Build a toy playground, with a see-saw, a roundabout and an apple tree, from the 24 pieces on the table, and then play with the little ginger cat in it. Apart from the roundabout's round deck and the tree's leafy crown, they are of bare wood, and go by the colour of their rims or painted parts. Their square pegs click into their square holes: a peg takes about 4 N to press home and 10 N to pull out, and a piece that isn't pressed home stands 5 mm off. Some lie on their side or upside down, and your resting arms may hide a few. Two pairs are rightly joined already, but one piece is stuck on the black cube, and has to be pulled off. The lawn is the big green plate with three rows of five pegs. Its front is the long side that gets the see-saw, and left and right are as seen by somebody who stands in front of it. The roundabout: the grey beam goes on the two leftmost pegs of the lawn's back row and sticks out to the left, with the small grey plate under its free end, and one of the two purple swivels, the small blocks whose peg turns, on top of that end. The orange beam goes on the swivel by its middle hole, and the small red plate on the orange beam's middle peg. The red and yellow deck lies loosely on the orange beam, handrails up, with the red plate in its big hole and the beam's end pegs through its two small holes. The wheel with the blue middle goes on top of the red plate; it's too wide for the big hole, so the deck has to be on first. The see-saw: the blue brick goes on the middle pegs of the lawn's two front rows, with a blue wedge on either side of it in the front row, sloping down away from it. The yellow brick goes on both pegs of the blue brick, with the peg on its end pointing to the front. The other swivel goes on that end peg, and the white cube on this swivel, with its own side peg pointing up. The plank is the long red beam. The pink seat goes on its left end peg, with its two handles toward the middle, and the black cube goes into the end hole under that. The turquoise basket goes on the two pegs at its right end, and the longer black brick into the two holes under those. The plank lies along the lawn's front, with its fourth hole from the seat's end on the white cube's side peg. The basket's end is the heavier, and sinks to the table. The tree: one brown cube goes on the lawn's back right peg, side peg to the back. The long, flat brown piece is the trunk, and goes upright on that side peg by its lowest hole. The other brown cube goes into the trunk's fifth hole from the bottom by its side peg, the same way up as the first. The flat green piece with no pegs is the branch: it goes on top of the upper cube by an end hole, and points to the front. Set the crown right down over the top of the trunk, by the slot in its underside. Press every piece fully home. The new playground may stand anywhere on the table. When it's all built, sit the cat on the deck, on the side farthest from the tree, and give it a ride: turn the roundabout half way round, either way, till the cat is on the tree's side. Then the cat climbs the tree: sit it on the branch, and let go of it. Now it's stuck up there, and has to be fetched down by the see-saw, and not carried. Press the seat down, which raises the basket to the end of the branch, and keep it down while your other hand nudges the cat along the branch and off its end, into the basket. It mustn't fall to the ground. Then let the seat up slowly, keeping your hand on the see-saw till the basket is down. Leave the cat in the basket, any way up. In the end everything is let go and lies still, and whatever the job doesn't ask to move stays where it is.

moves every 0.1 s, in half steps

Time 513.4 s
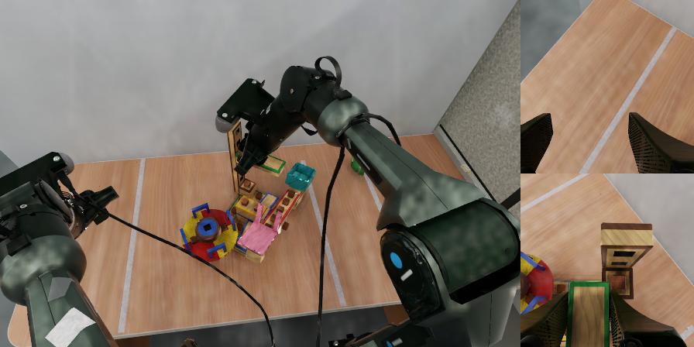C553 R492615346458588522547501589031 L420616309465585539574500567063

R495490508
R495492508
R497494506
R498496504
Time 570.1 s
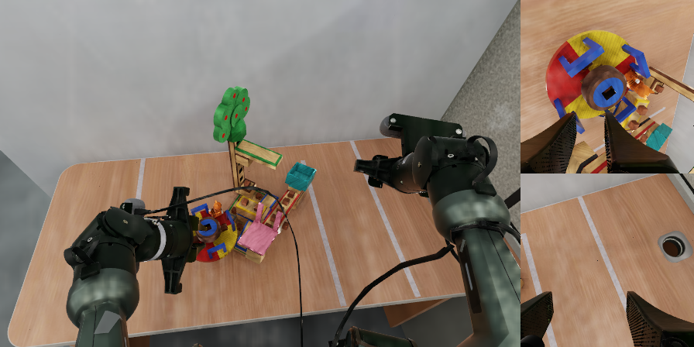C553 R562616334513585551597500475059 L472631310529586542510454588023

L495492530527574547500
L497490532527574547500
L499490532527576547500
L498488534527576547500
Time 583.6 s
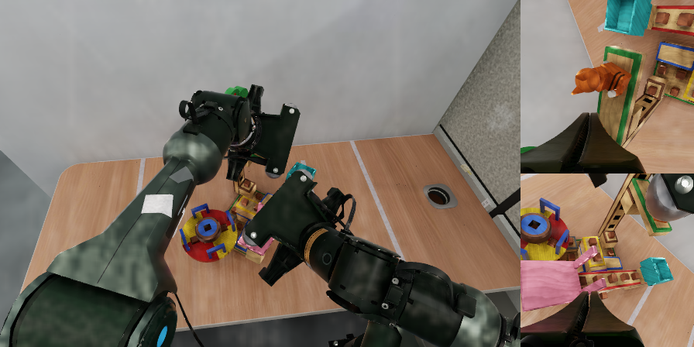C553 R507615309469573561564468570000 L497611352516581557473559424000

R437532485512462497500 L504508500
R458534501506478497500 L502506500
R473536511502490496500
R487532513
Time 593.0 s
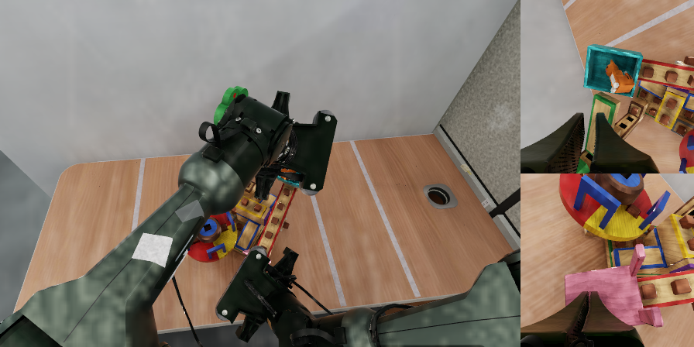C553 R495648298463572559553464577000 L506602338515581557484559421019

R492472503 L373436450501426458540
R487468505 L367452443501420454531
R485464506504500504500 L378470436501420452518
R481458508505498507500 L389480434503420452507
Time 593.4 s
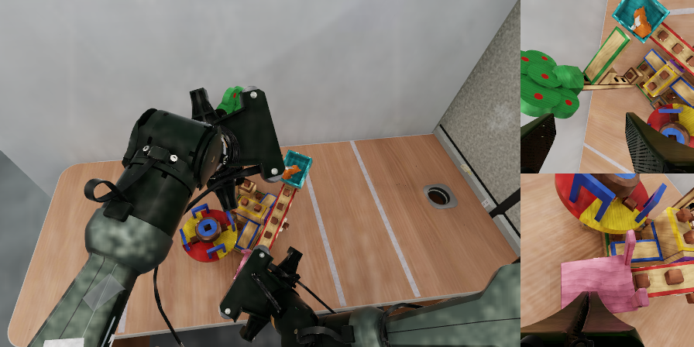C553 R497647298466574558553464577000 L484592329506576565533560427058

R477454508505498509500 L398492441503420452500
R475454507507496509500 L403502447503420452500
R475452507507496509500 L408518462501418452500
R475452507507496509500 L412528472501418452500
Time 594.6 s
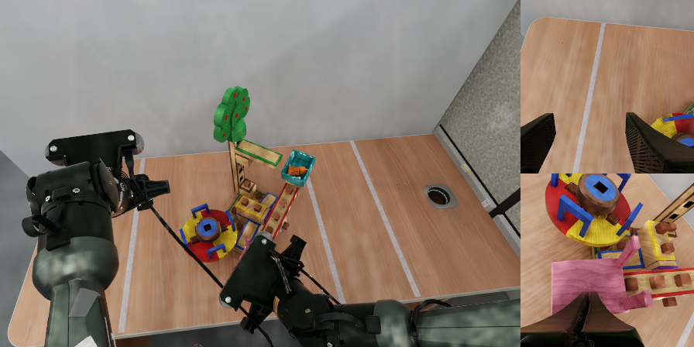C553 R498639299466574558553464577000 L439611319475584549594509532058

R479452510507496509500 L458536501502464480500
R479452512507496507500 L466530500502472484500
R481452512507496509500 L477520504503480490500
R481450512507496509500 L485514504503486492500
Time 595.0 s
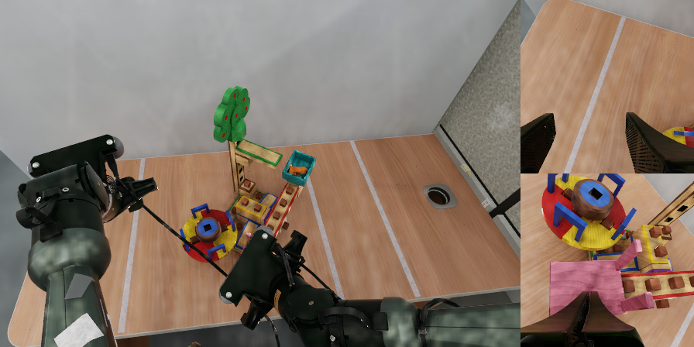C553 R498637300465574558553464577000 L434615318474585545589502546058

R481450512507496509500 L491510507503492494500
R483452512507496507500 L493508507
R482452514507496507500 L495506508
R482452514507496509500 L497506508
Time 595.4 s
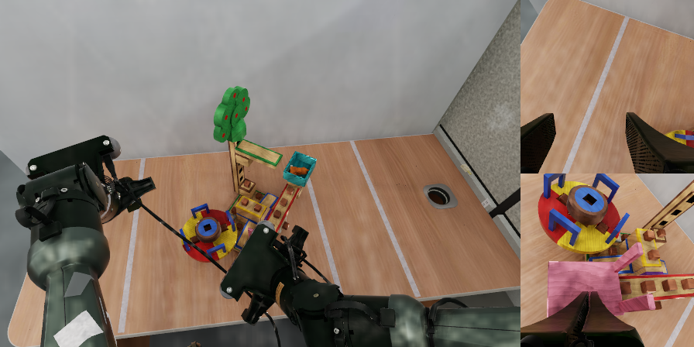C553 R498635302466574558553464577000 L434615318474585545588501548058

R484452514507496509500 L497506508
R484452514507496509500 L497506508
R482452514505496509500 L497504506
R482452514505496509500
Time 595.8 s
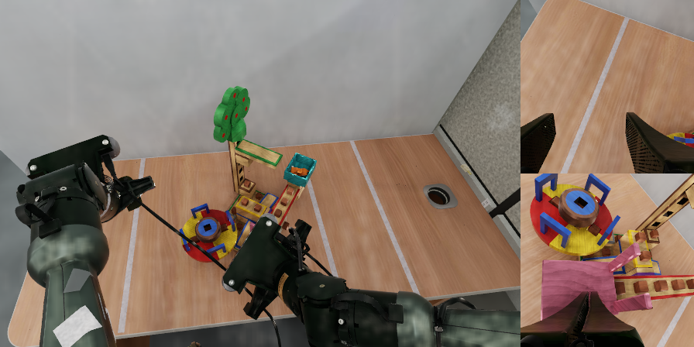C553 R499632303466574558554464576000 L433616319474585545587500549058

R482452514507496509500
R482452514507494509500
R482452514507494509500
R482452514507494509500
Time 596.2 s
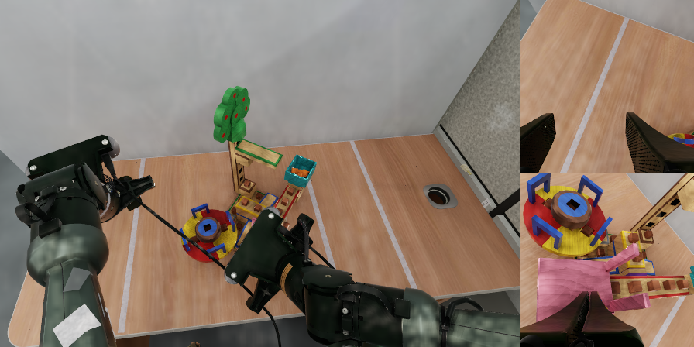C553 R500630305467574558554464576000 L433616319475585546587500549058

R480452514507494509500
R480454514509494509500
R481456512509494509500
R481456512509494509500
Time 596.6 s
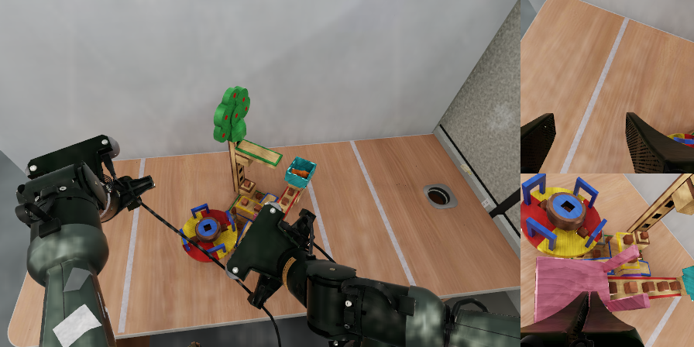C553 R501629306467574558554464576000 L433616319475585546587500549058

R481456512507494511500
R481456512507494511500
R479456512507494509500
R479456512509494509500
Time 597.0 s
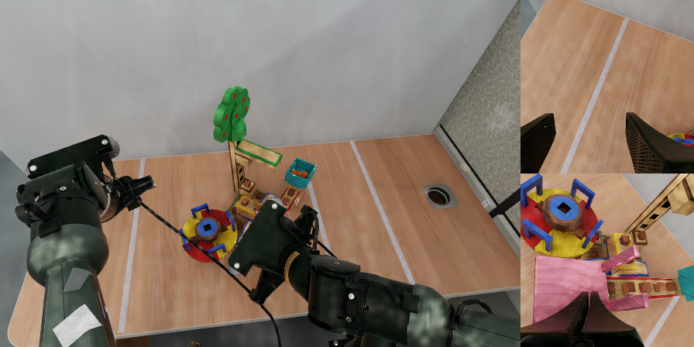C553 R502628307467575558554464576000 L433616319475585546587500549058

R480456514509494509500
R480456514509494509500
R481458512509494509500
R479460508509494509500
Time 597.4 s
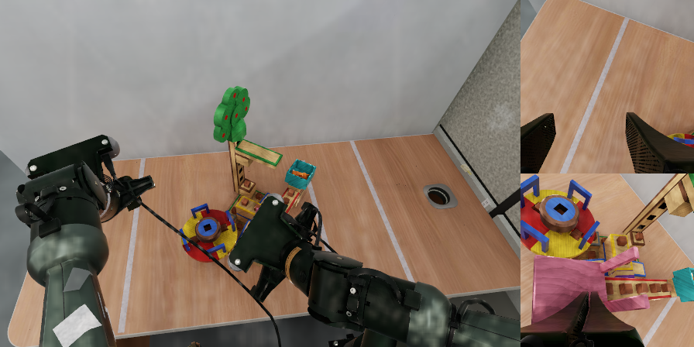C553 R502627308467575558554464576000 L433616319475585546587500549058

R477462508509494511500
R477462508509494511500
R477462508509494511500
R481468506507494509500
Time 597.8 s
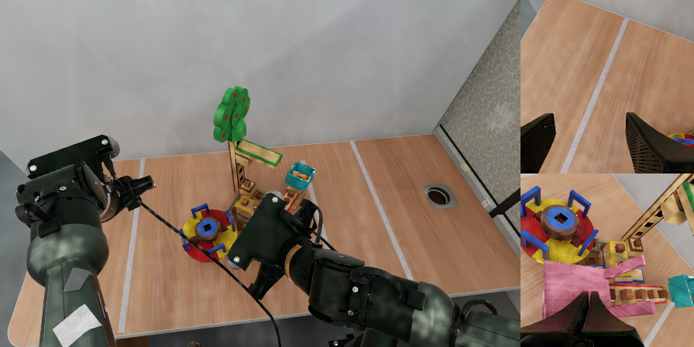C553 R501625308465573559554464576000 L433616319475585546587500549058

R488478503506496505500
R494488501
R498494502
hold
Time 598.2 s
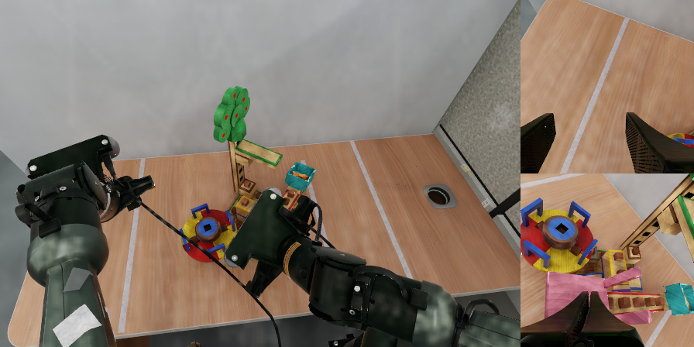C553 R499623309463571560553464577000 L433616319475585546587500549058

hold
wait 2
R505488492
R510478485
R530462485496510500500
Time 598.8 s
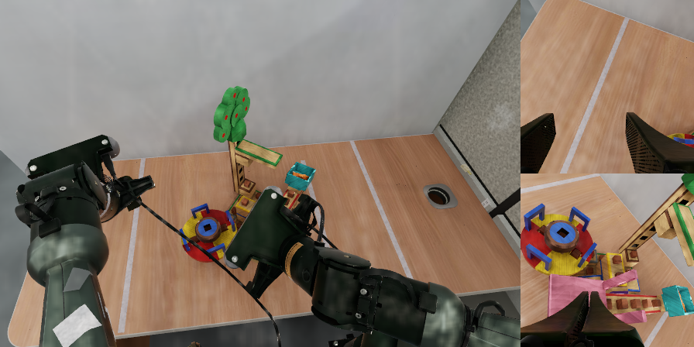C553 R500619308462570560553463576000 L433616319475585546587500549058

R550454487492520499500
R581466511484542500540
R607480532478562502540
R620494541473574505540
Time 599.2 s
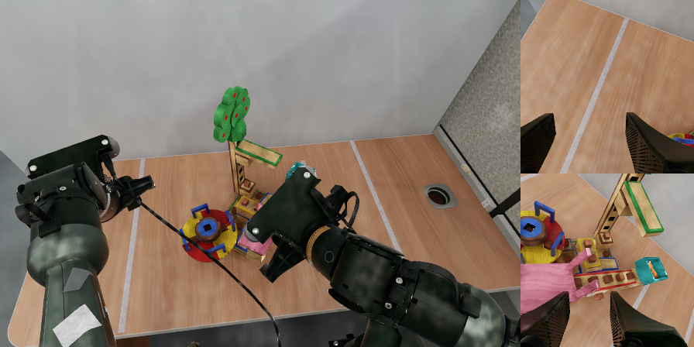C553 R512613311476573563572470563038 L433616319475585546587500549058

R622498540471576509528
R618502543472576513515
R613506549474574517505
R614516561478572520500
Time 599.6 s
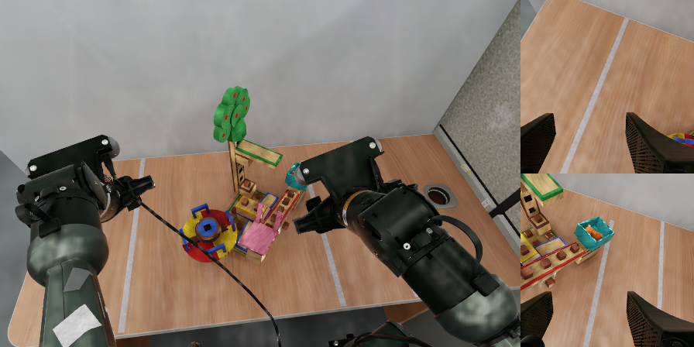C553 R533611320498580560595483527060 L433616319475585546587500549058

R615522569481572522500
R607522566490562521500
R600520559496552520500
R586518544498540516500
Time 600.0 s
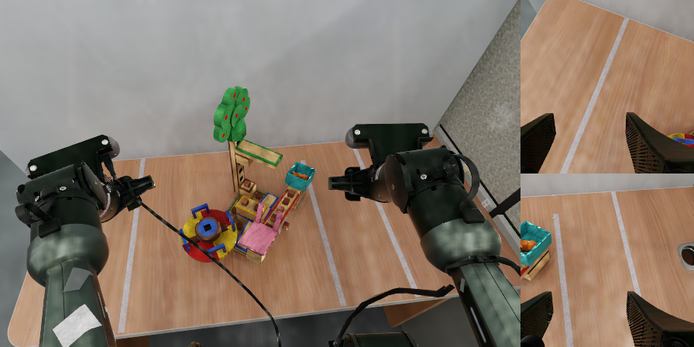C553 R551614329510585552599493492060 L433616319475585546587500549058

R573514534500532514500
R554510524501524510500
R542510519501518508500
R527508513501512506500
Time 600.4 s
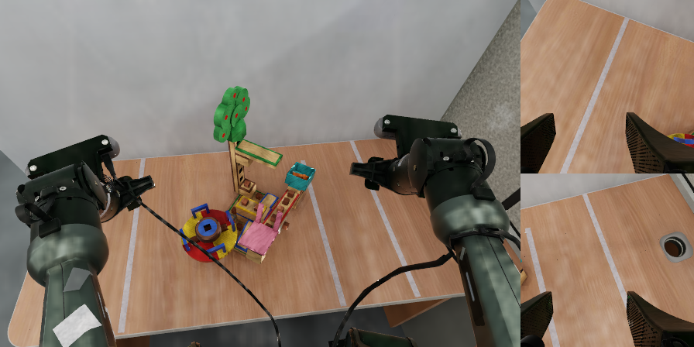C553 R561615332514585551598498478060 L433616319475585546587500549058

R517508510502508504500
R507506509
R503506506
R501506506
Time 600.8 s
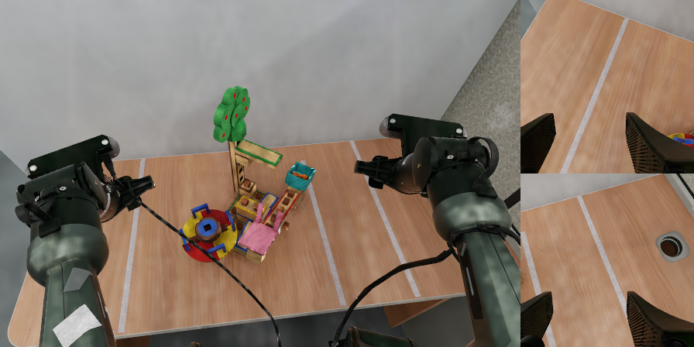C553 R562616333514585551597498476060 L433616319475585546587500549058

R501506506
R499506506
R499506506
R500504504
hold
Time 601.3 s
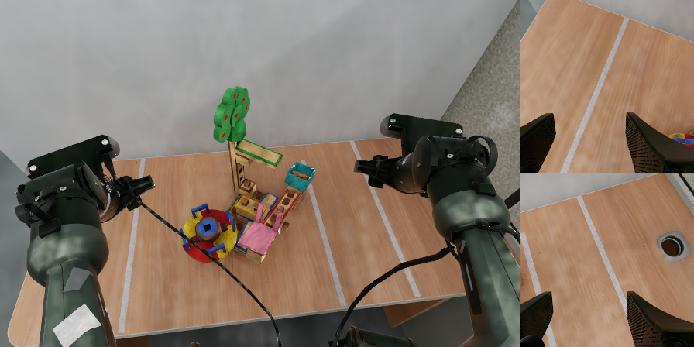C553 R563616333514585551597499475060 L433616319475585546587500549058

hold
hold
hold
hold
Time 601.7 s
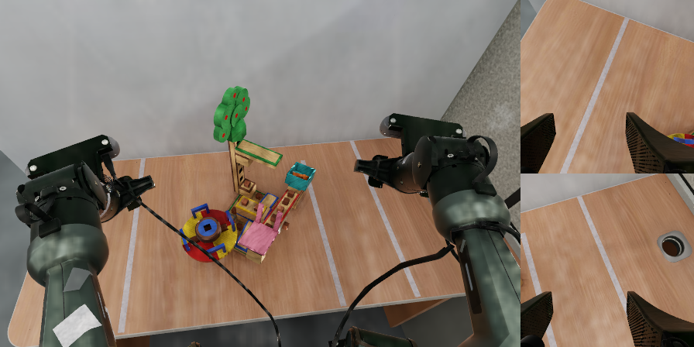C553 R563616334514585551597499475060 L433616319475585546587500549058

hold
hold
hold
hold
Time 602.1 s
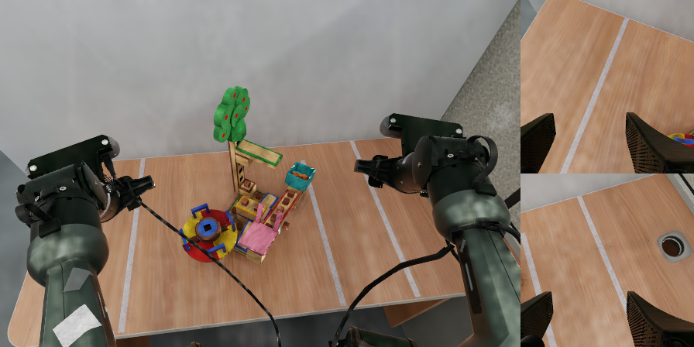C553 R563616334514585551597499475060 L433616319475585546587500549058

hold
hold
hold
hold
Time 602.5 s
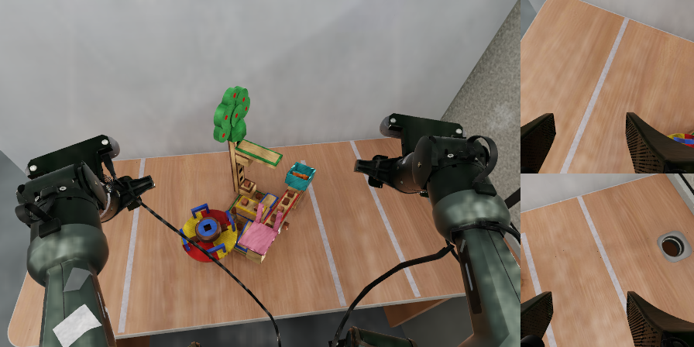C553 R563616334514585551597499475060 L433616319475585546587500549058

done
